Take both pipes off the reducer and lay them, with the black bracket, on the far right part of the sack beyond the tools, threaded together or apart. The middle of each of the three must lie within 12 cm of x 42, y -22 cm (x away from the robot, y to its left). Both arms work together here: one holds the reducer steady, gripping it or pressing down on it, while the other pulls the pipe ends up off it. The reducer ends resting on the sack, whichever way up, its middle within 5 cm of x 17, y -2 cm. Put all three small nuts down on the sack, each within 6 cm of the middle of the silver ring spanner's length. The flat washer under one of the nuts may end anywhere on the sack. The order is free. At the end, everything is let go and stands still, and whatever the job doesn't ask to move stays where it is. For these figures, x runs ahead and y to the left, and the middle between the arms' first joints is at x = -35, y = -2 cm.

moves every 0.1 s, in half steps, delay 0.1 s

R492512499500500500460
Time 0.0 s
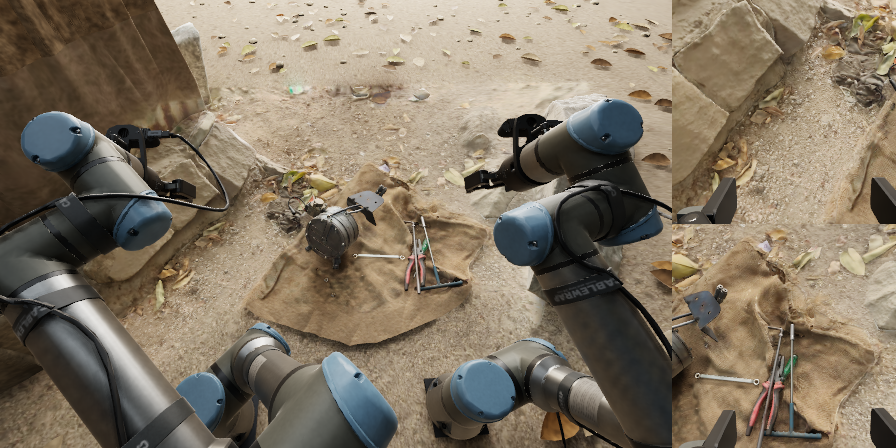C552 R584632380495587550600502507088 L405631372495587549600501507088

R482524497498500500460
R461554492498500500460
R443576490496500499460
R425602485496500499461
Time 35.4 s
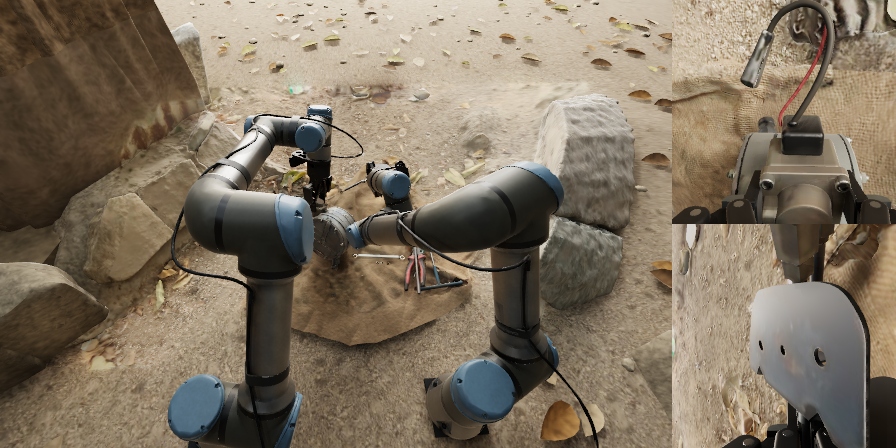C552 R529709471485564575526576440007 L482704429494594465551533580052

R528546514483500530493
R528544514483500530493
R523532511486502526493
R517526507491502521493
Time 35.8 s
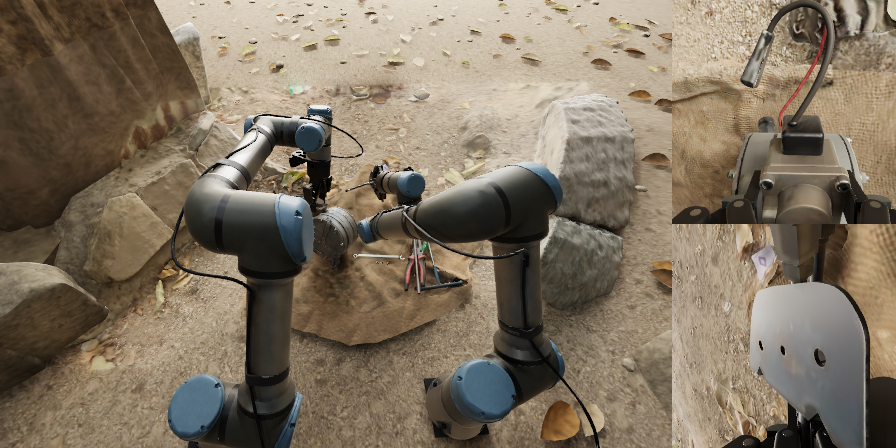C552 R533717474473567569512574433007 L482704429494594465551533580052

R512520500493502517493
R512520498495502518493
R510518497495502518493
R510518497496504516493
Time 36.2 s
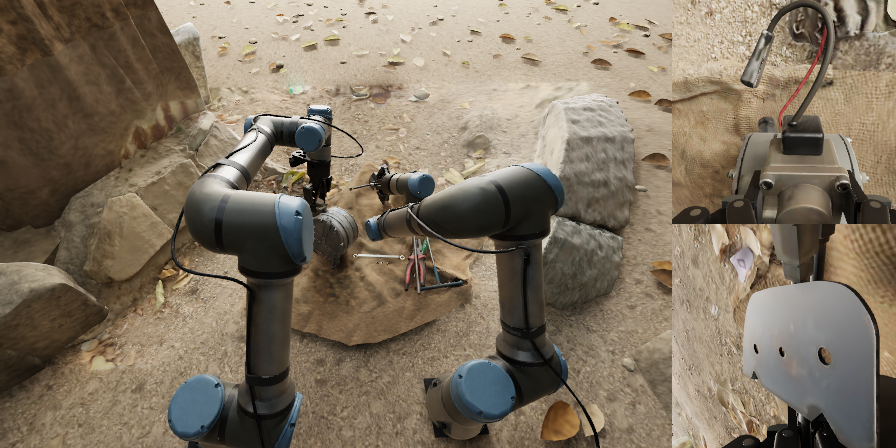C552 R535720474466566567503572431007 L482704429494594465551533580052

R512518498496504516493
R510514497496504514493
R506512499497500510493
R502508498
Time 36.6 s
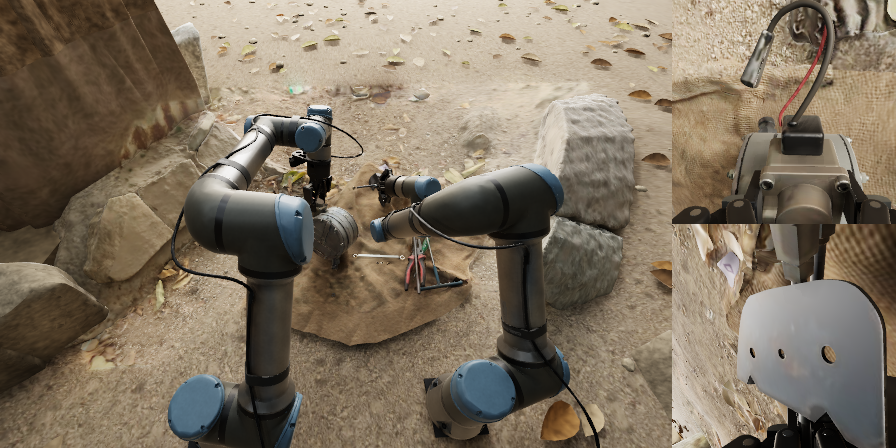C552 R537722474461564566495570429007 L482704429494594465551533580052

R502508500
R502506498
R502506498
R500504498
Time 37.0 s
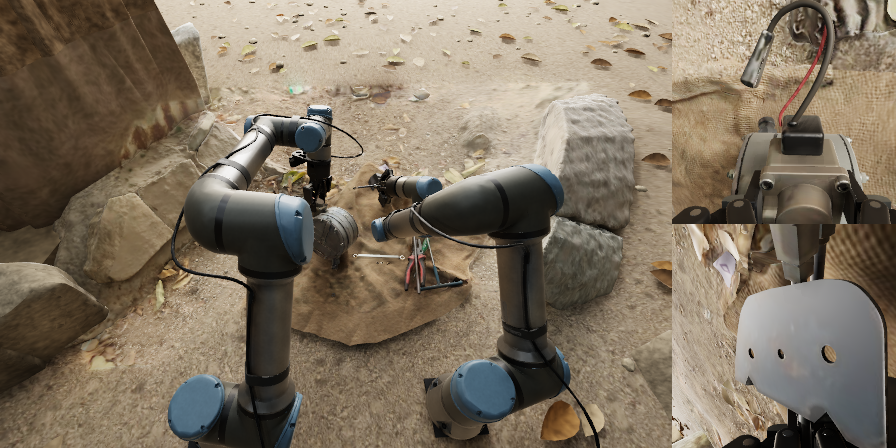C552 R537722474460564566494570429007 L482704429494594465551533580052

R500504498
hold
hold
R500504500
R502504500
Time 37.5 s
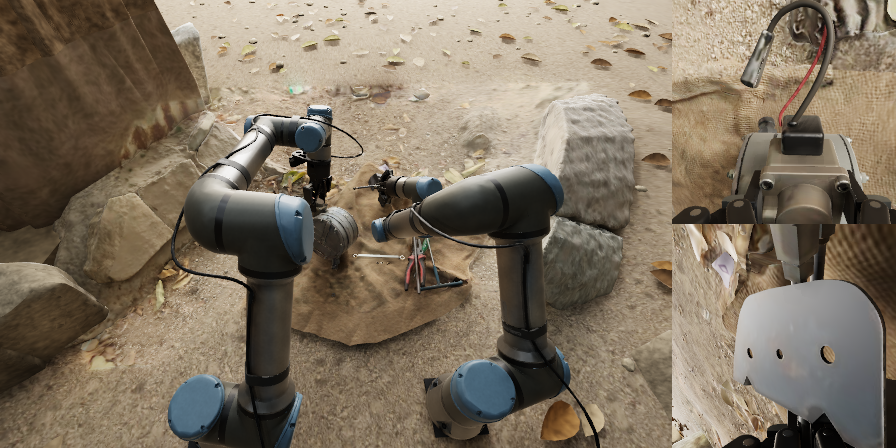C552 R537723474460564566494570429007 L482704429494594465551533580052

R502506500
R502504500
R502504500
R502504500
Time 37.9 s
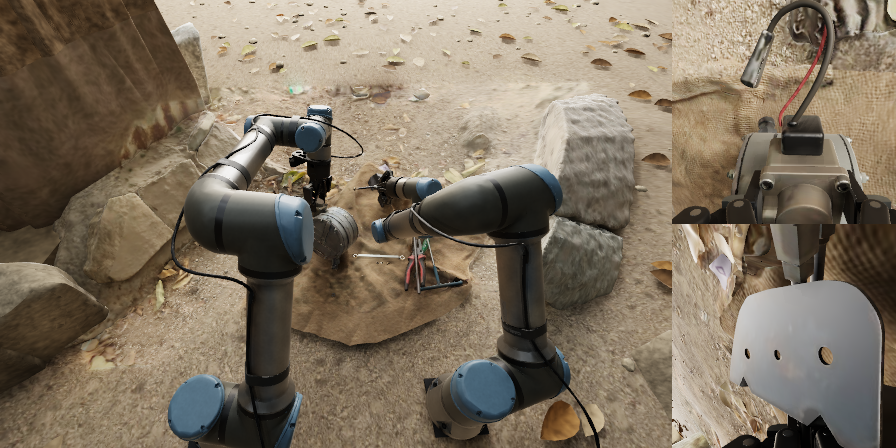C552 R538724474460564566494570429007 L482704429494594465551533580052

R504504499
R502506498
R502506498
R502506500
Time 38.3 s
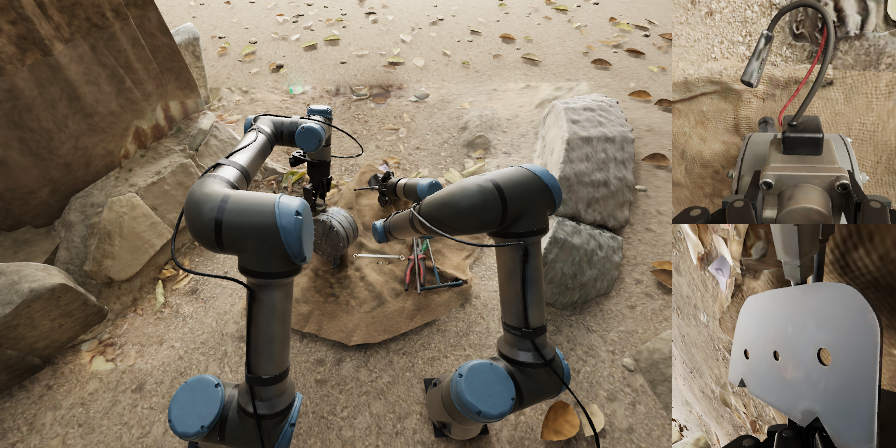C552 R538724474460564566494570429007 L482704429494594465551533580052

R500500500
hold
R500498500
R500496502
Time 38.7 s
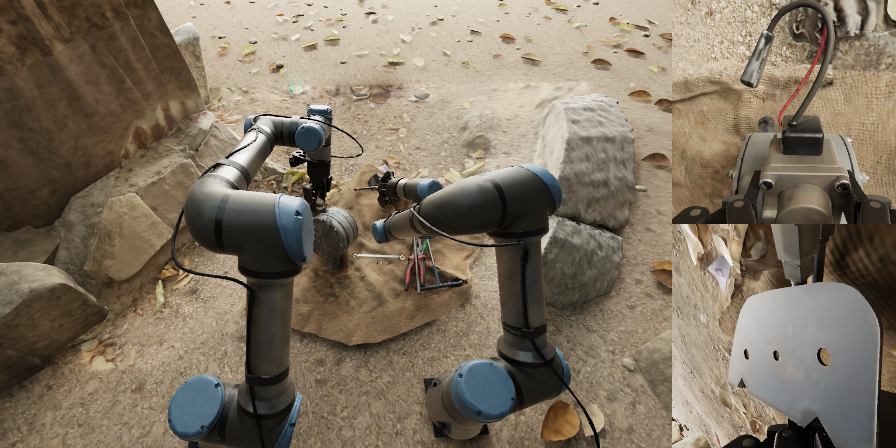C552 R538724474460564566494570429007 L482704429494594465551533580052

R500494502
R500492502
R500492502
R500492502
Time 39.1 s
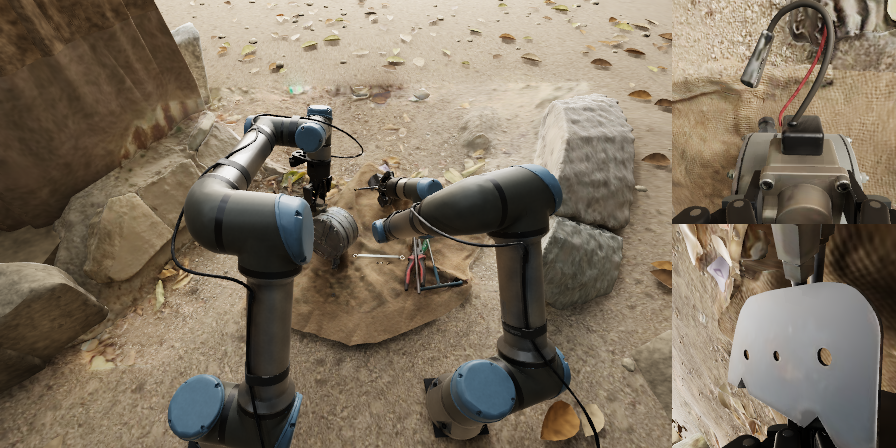C552 R538724474460564565494569428007 L482704429494594465551533580052

R500494502
R500494502
R500494502
R500494502
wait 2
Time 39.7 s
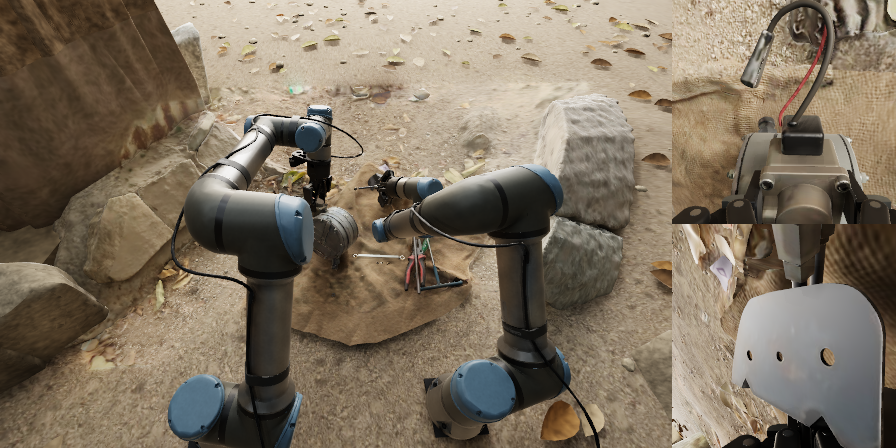C552 R538723474460564566494570428007 L482704429494594465551533580052

hold
hold
R500500500502500500520
R500500500502500500520
R500500500500500500520
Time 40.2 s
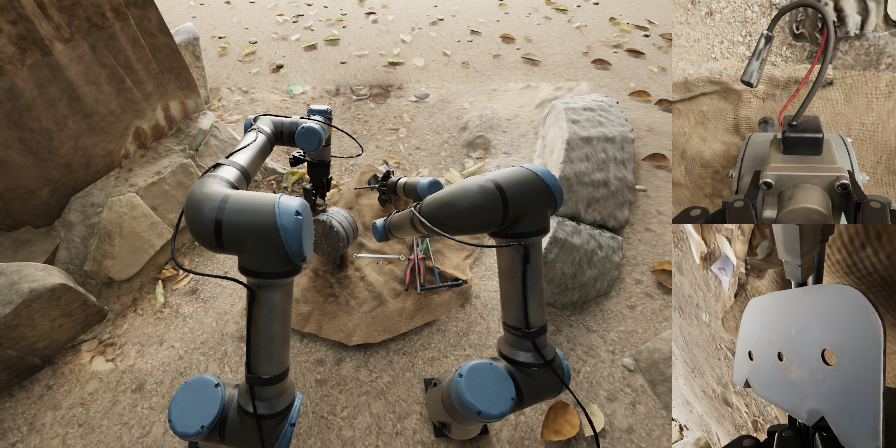C552 R538723474460564566494570429013 L482704429494594465551533580052

R500508498498500500509
R508496487
R513480480
R524458459
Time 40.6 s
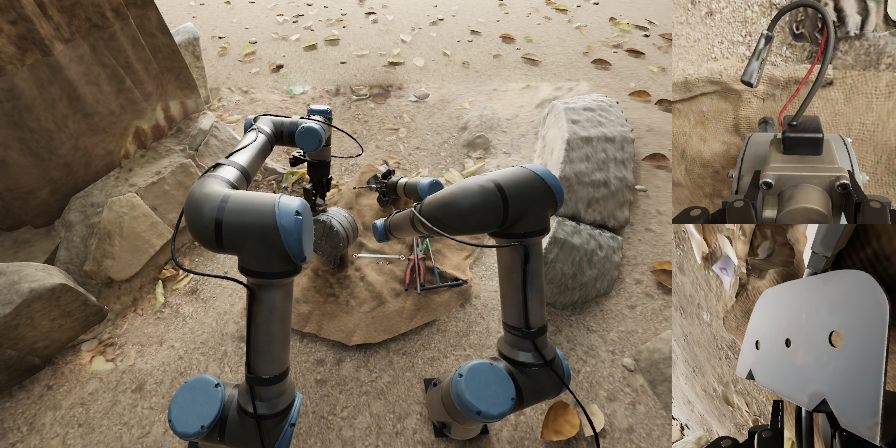C552 R539722473460564566494570429027 L482704429494594465551533580052

R528440447
R530422418501496494500
R527416399502492488500
R509446368505478468500
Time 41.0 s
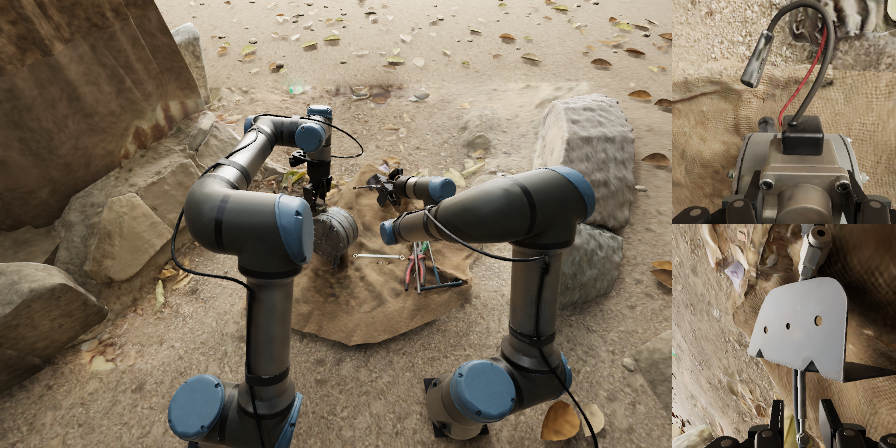C552 R544712462461564566497570429027 L482704429494594465551533580052

R494482350507466454500
R482512336508458443500
R484514336508458443500
R481516338508458443500
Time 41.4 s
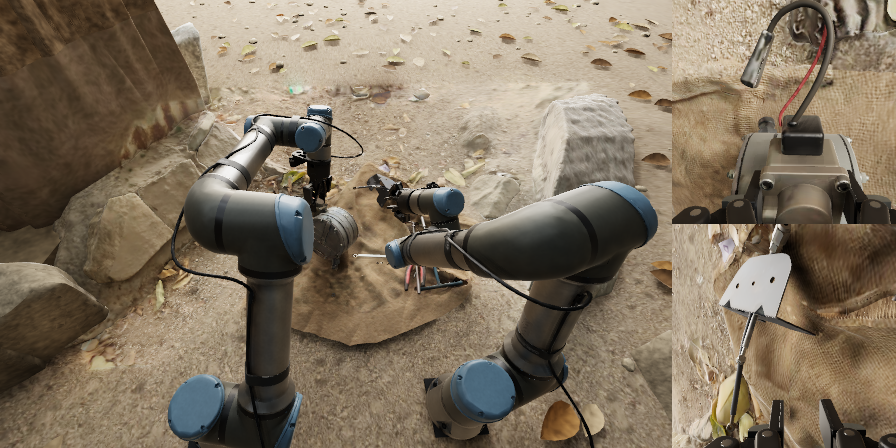C552 R543708435467572561531569435027 L482704429494594465551533580052

R483516338508458443500
R475518339509456441500
R467520342509456439500
R431526361509454439517
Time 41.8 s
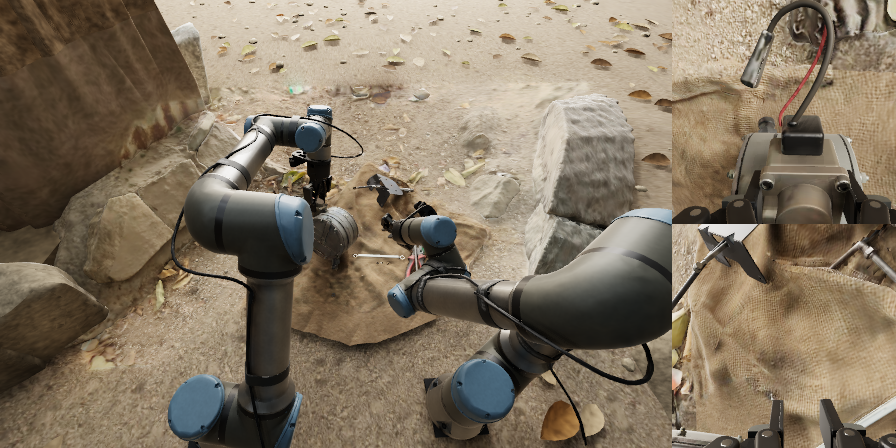C552 R539711405480579557570553452027 L482704429494594465551533580052

R406532379511454439517
R370538418510458443517
R358540447509462449500
R354538475506470456500
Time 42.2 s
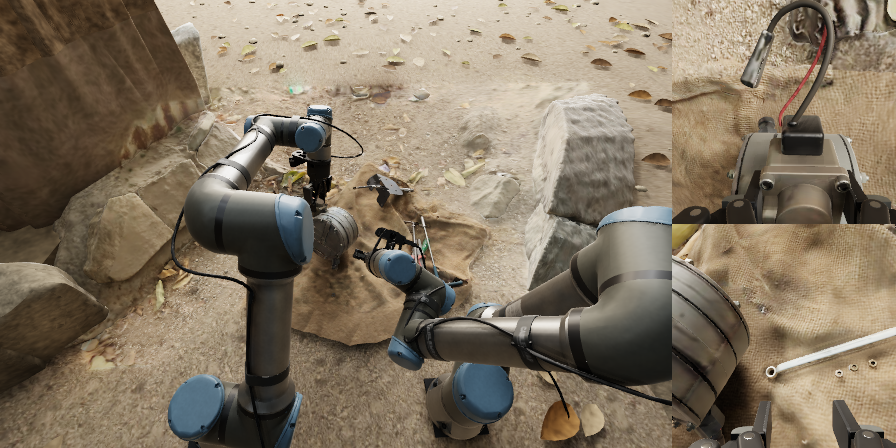C552 R522717385494581559595523478044 L482704429494594465551533580052

R365536482505472462500
R404524490504482474500
R436516495503488482500
R474506496501496492500
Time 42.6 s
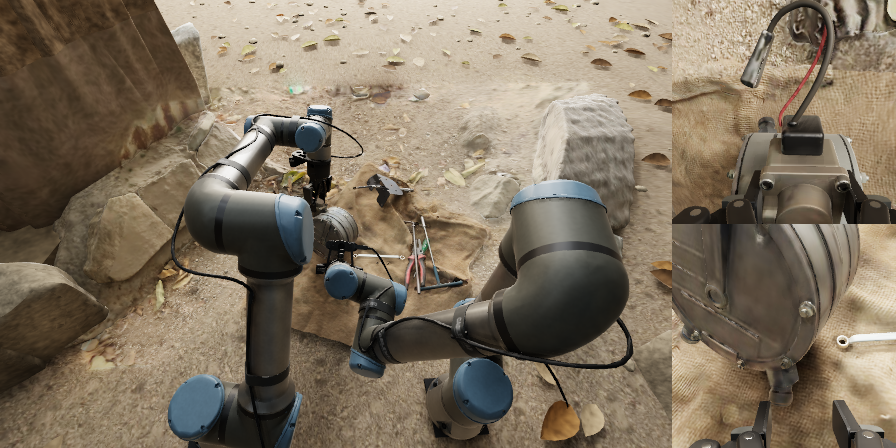C552 R500723382502579561600503493044 L482704429494594465551533580052

R486504498
hold
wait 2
R499510506
R498520514
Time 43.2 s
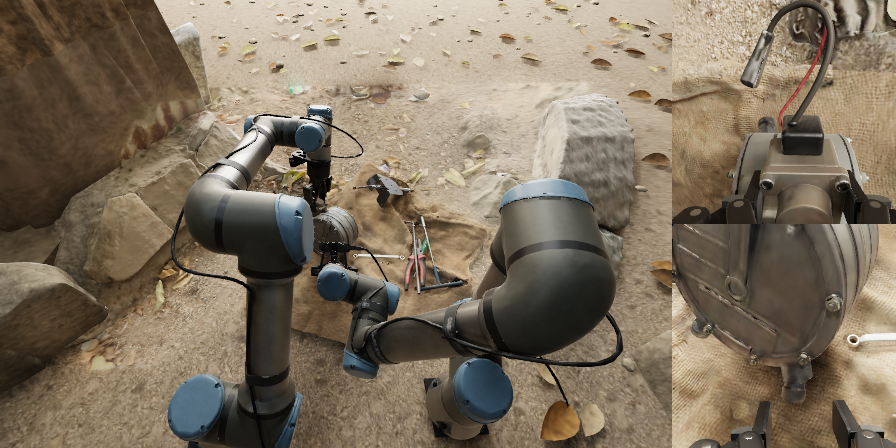C552 R497723382503579561600501495044 L482704429494594465551533580052

R498536526
R495546532
R498540528
R499530522
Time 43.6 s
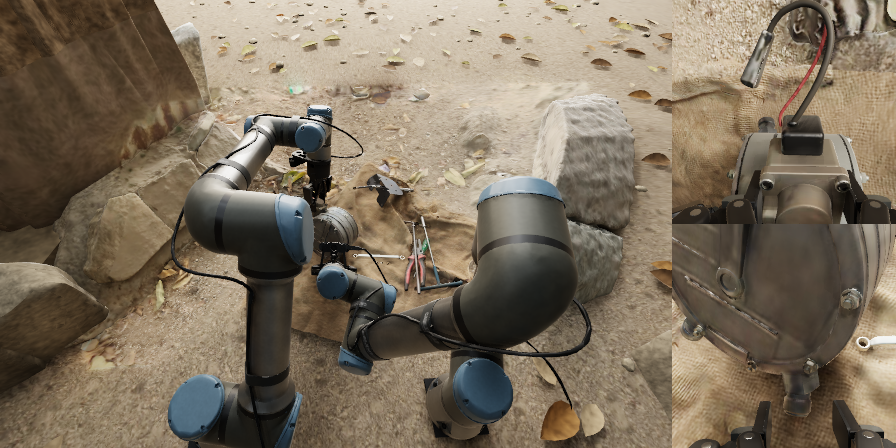C552 R497731387503579561600500495044 L482704429494594465551533580052

R500518516
R498518514
R499510508500500500460
R499504504500500500460
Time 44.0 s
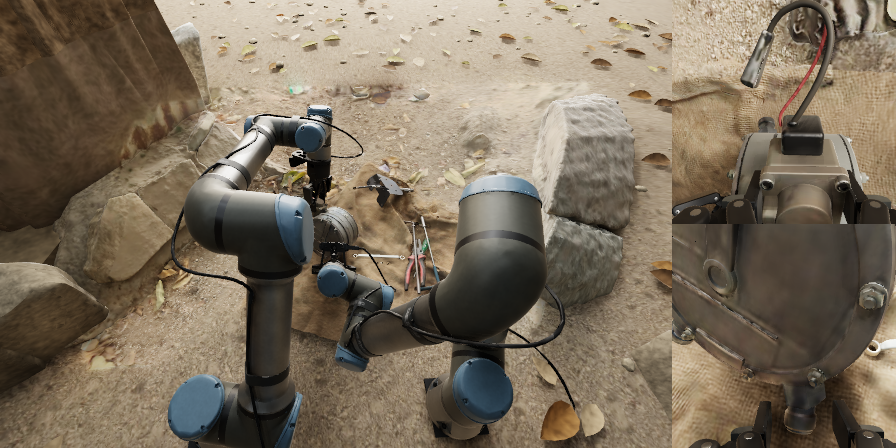C552 R497734389503579561600500495044 L482704429494594465551533580052

R500500502500500500460
R498500502500500500473
R498500502500500500474
R500498502500500500476
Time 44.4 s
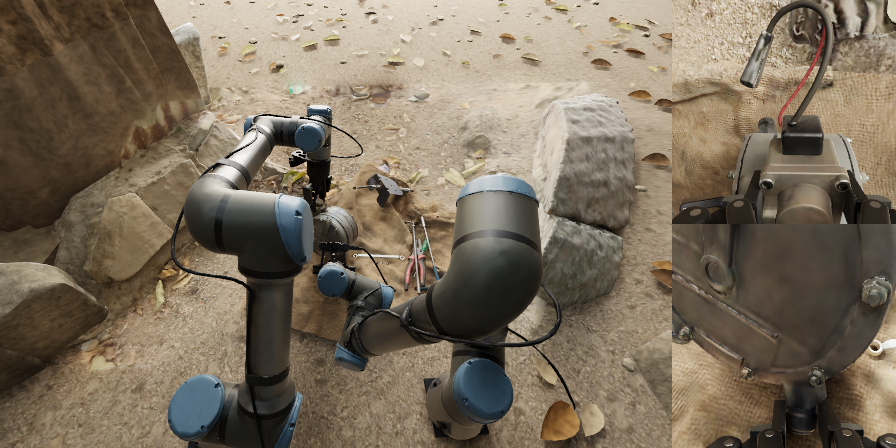C552 R497734389503579561600500495024 L481704429493594465550533580052

R503496496500500500477
R500496498500500500477
R500496498500500500477
hold
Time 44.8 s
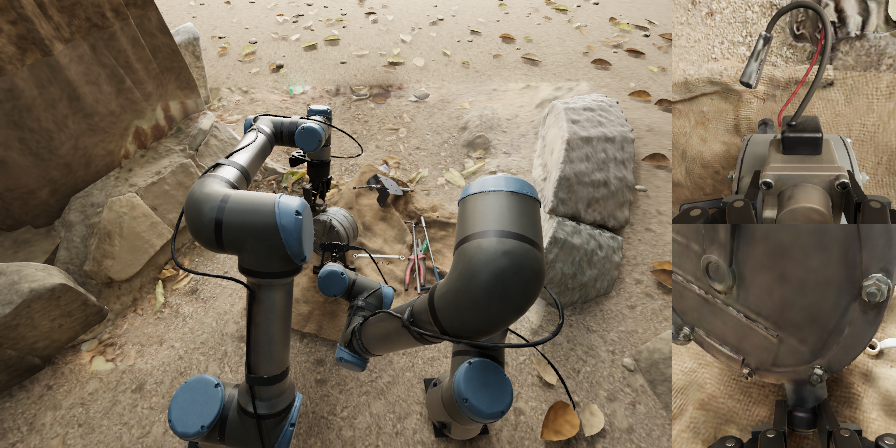C552 R497734389503579561600500495024 L481705429494593465550533580052

hold
R498492500 L502492500
R498486500 L502486500
R498476500 L500476500
R498470502 L500470500
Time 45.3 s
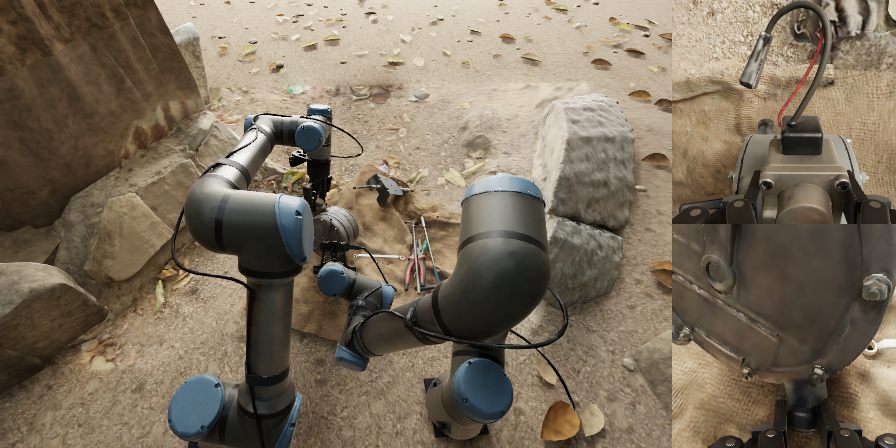C552 R497733389504579561600500495024 L482704429494593465550534580052

R494468497500504502490 L504466499502504498490
R491468491502510502490 L509468495502510498490
R485480480502520502490 L520478487502520500490
R482488473502526500490 L527486482500528500490
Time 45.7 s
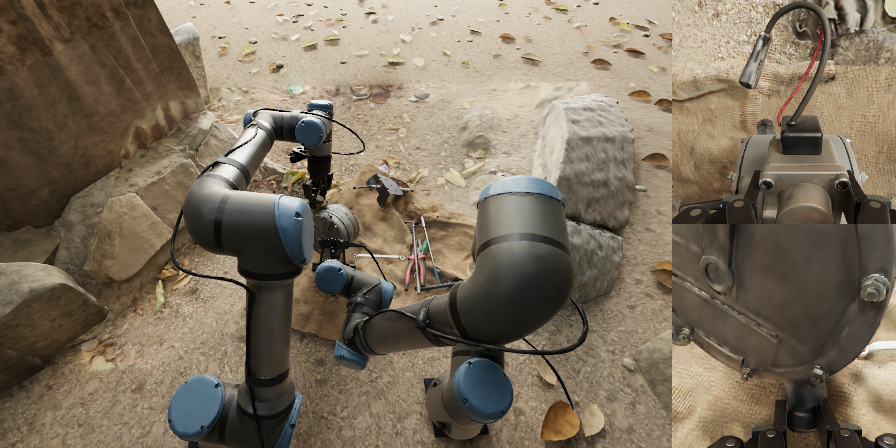C552 R497728387507579561599500489023 L483699428492593465555533577052

R480494471502530500490 L529490478500532500490
R480494471502530500490 L530492476500532498490
R482494473502530502490 L528492476502530500490
R483496475500528502490 L528494478502528500490
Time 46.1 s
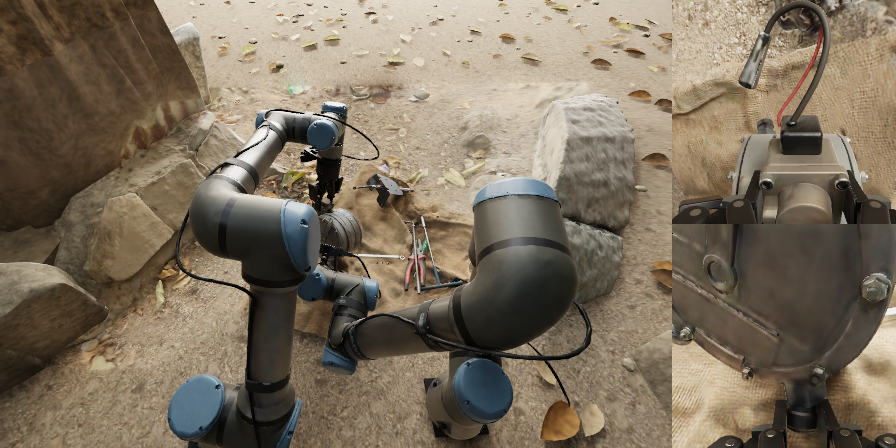C552 R494728382517579559596499473024 L488699424486593467567533566052

R488500484500520502490 L521500483500520500490
R491506493500512500490 L512502488500512500490
R494504499 L505500495
R496500499 L503498496
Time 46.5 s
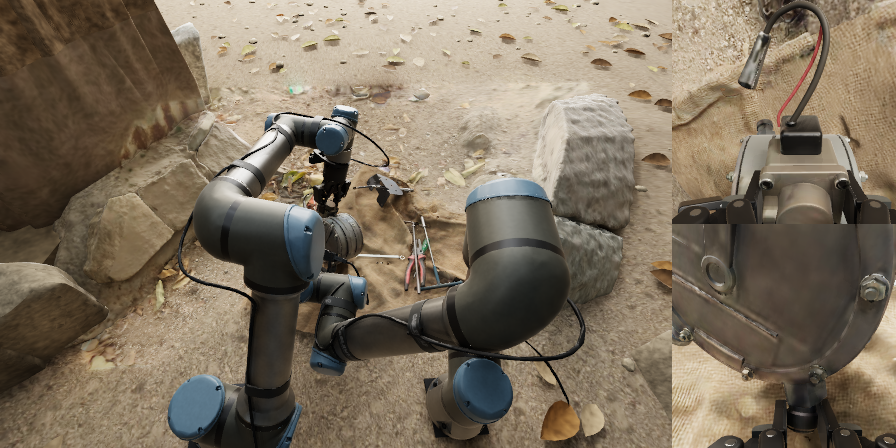C552 R492728378524579556592500461023 L491700422482593469575533558052

R498496502 L500496498
R498496502 L500496498
R498496502 L500496498
R498496502 L500496498
R498498502 L500496498
hold
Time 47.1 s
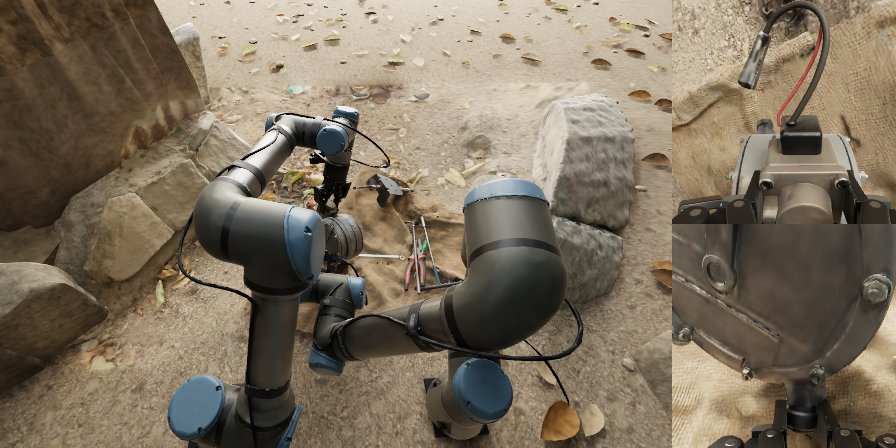C552 R492728378524579556592500461023 L491699422482594469575533558052

hold
L500500498
R498502502 L500502498
hold
R498504502 L500504498
R500504502 L500504498
R500504502 L500506498
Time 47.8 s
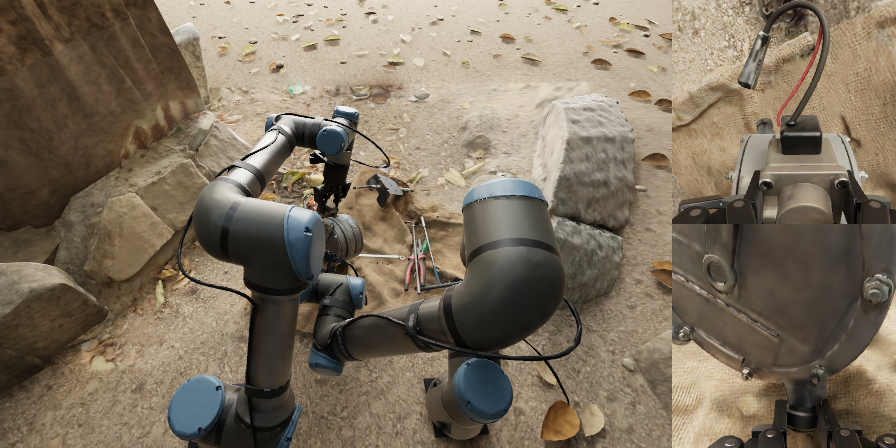C552 R492729379524579556592500461024 L491700421482594470575533558052

R500504502 L502506498
R500504502 L502506498
R500506502 L502506498
R502506500 L502508500
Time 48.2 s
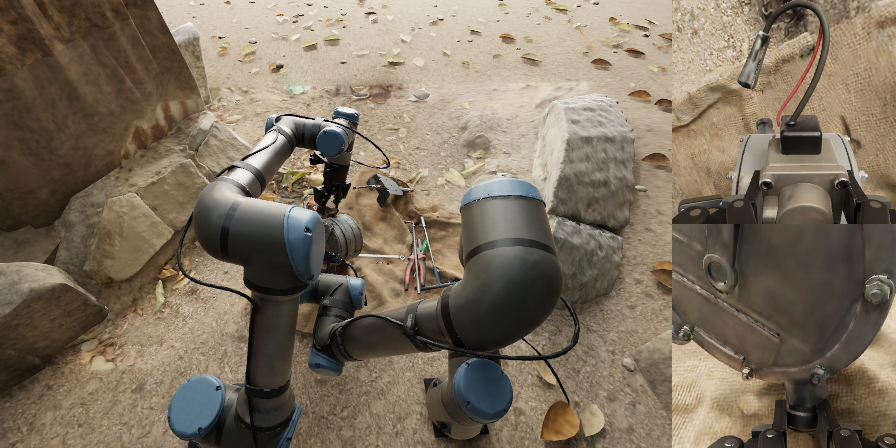C552 R492729379524579556592500461024 L491700421482594470575533558052

R502506500 L502508500
R502506500 L500508500
R500506500 L500508500
R500506500 L500508500
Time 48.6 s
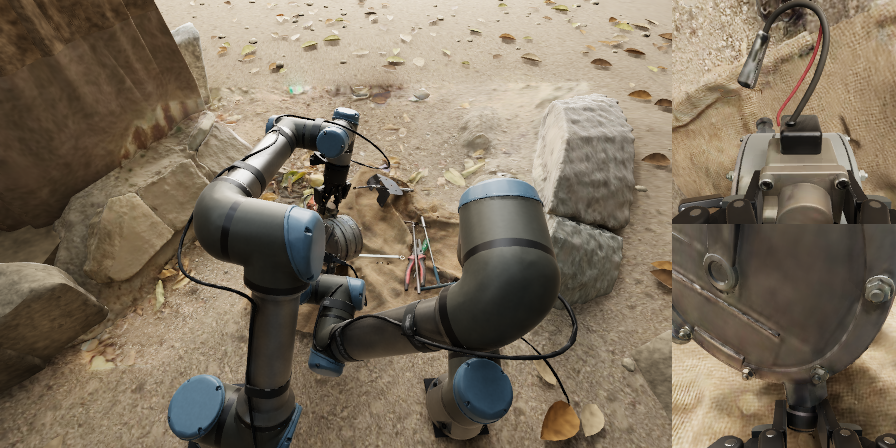C552 R492730379524579556592500461024 L491701421482594470575533558052

R502506500 L500508500
R502506500 L500508500
R502506500 L500510500
R502506500 L500510500
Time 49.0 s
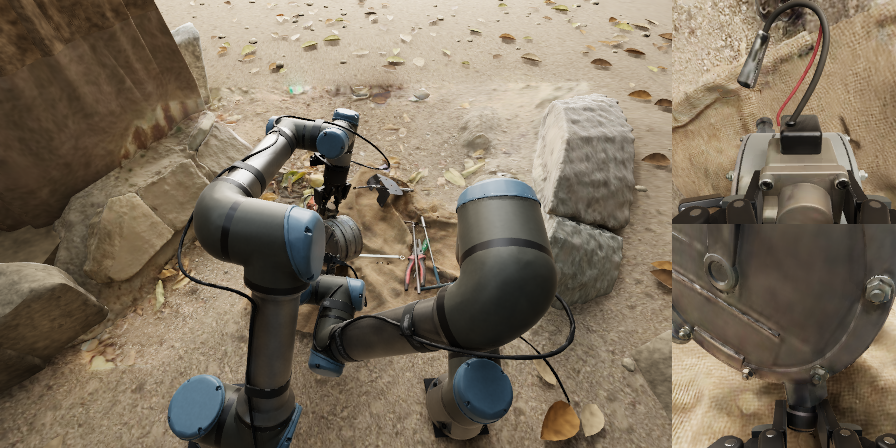C552 R492731379524579556592500461024 L491701421482594470575533558052

R502506500 L500510500
R502506500 L500510500
R502506500 L500510500
R500500500 L500500500
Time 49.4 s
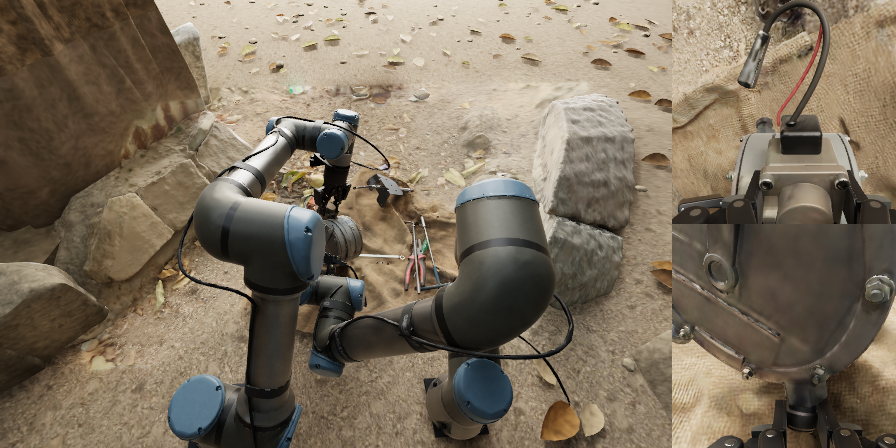C552 R492731379523579556592500461024 L491702422482594470575533558052

hold
hold
hold
hold
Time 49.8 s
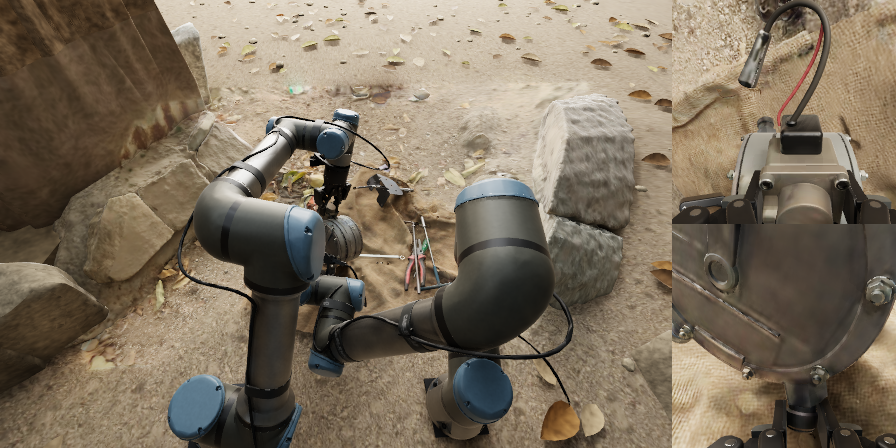C552 R492731379524579556592500461024 L491702421482594469575533557052

R498500500500500502539
R498500500500500502539 L500502502
R498500502500500502539 L500502502502500500537
R504502501500500498529 L500502502502500500537
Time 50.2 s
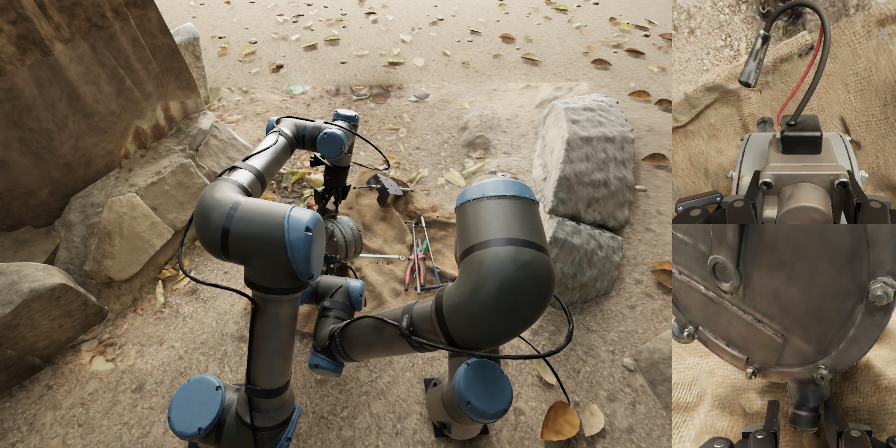C552 R491731379523579556592501461039 L491702421482593469575533557052

R503494490500498498517 L500502502502500500537
R501486482 L500500498500500500529
R509470467498490502500 L500500498500500500517
R518460460498486502500 L500500498500500500505
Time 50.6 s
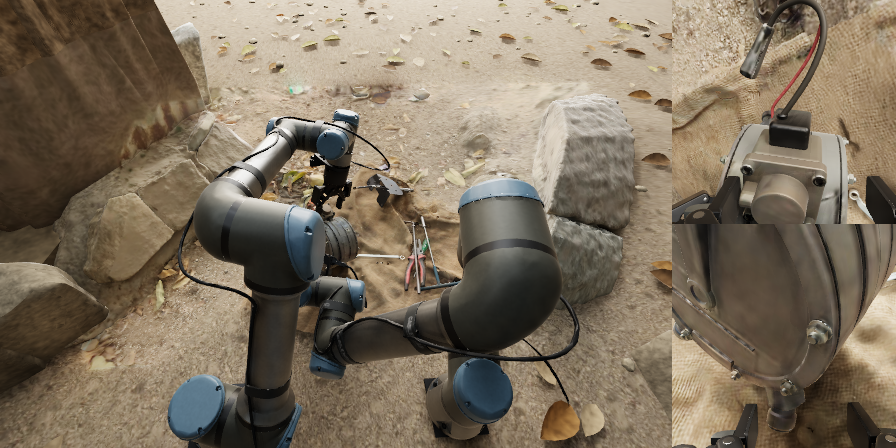C552 R492729376523579557593500463062 L491702421482594470575533558088

R550446459493474503500 L500484502
R576442465490468503500 L499470504
R583436472490466503500 L497442510
R570434478492470501500 L492428511
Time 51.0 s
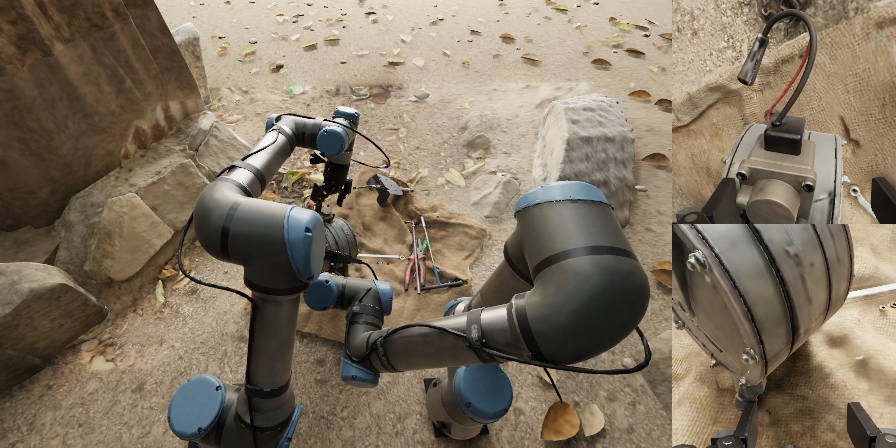C552 R501719370513582556598500478062 L491699422482594470575533558088

R546446487494478501500 L480408513
R529462492496486501500 L470402512
R512486498498494500500 L470418512
R506496499 L476442509
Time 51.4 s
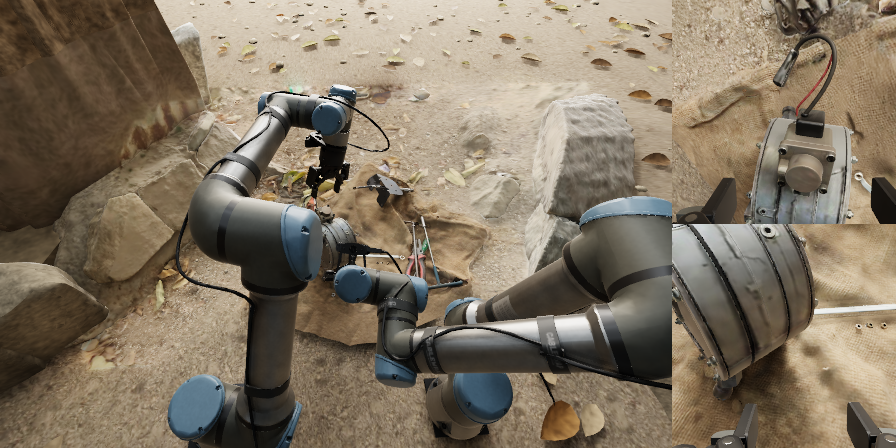C552 R509710368505584554600501491062 L488683424482594470575533558088

L487474504
L494488501
hold
hold
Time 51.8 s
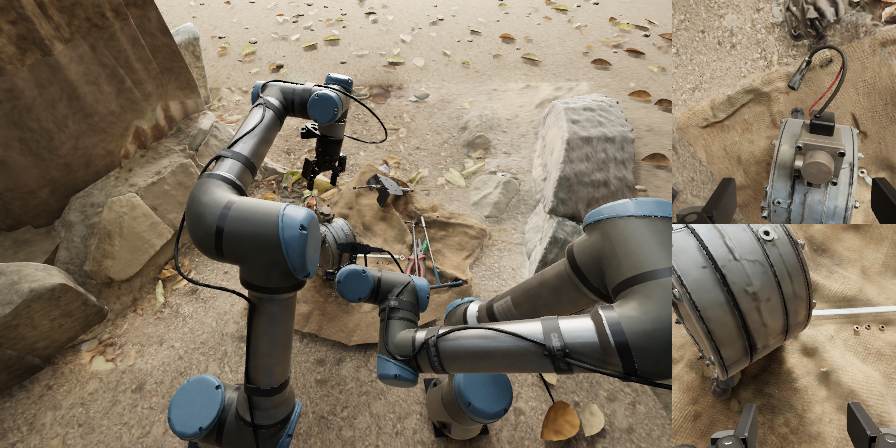C552 R510710368505584554600500491062 L486678424482594470575533558088

hold
hold
hold
hold
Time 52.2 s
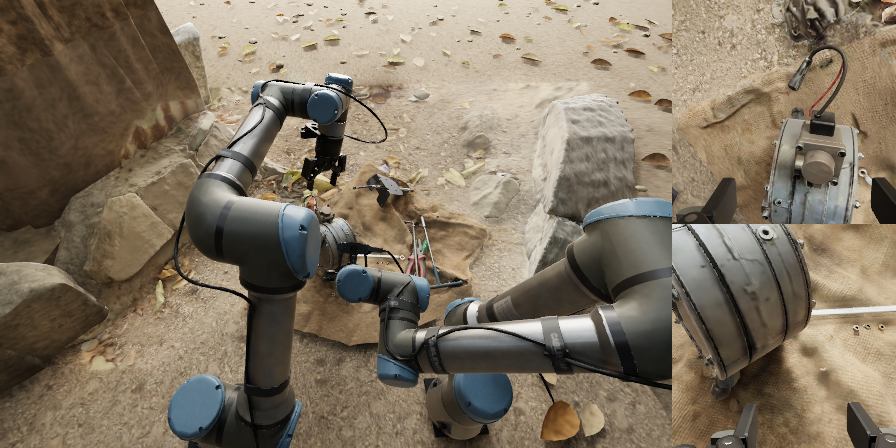C552 R510710368505584554600500491062 L486678425482594470575533558088

hold
hold
hold
hold
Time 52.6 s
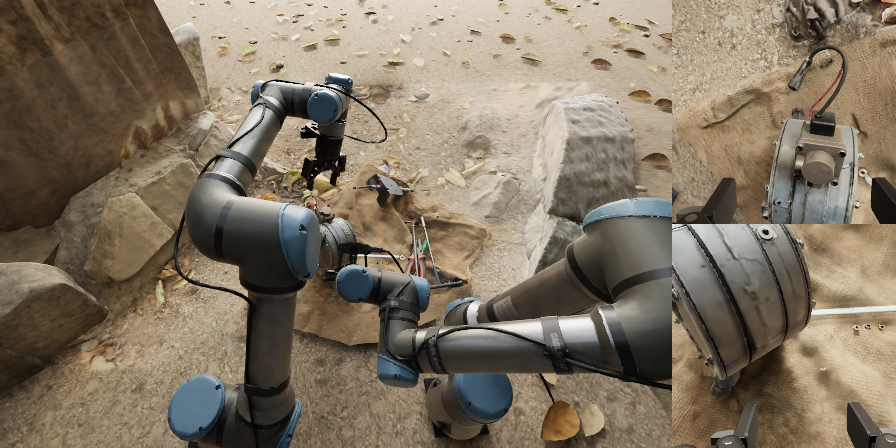C552 R510710368505584554600500491062 L486678425482594470575533558088

hold
hold
hold
hold
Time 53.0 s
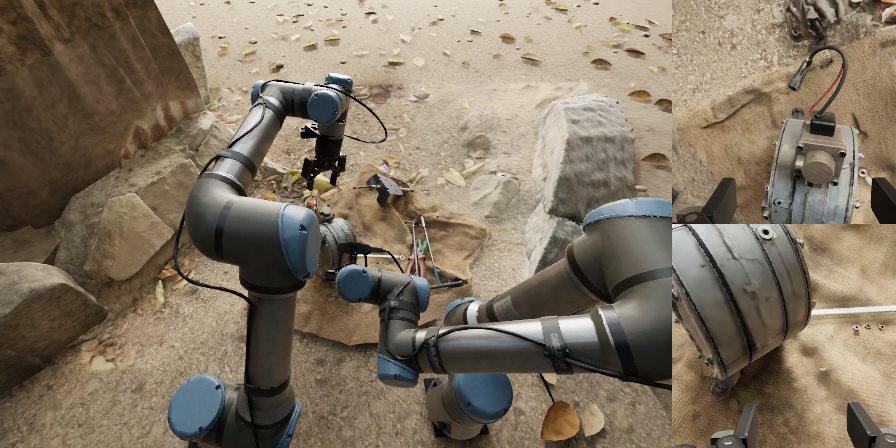C552 R510710368505584554600500491062 L486678425482594470575533558088

done
